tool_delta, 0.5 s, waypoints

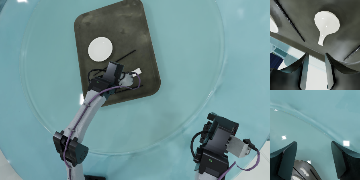R 138 793 5, 38 85 37, -25 48 -84, 69. L -349 858 209, -32 87 37, 16 44 -88, 33. Camera 909, -21 96 18, 98 21 0

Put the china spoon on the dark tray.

R500500499500500500499 L357520469498483470531
